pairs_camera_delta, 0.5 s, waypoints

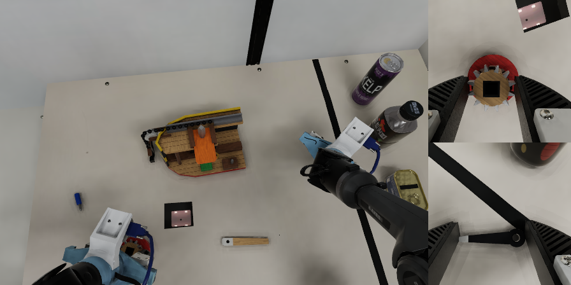R 295 27 738, 40 -8 91, 73 63 -26, 72. L -174 225 609, 7 12 99, 97 23 -10, 48. Camera 710, 0 -39 -92

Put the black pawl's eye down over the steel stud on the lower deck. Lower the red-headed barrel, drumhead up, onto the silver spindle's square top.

R: position x=-6 y=-6 z=-22 rotation rx=-0.2 ry=-1.0 rz=-1.0 grip=-41 | L: rotation rx=+0.0 ry=+0.0 rz=+0.1 grip=-44
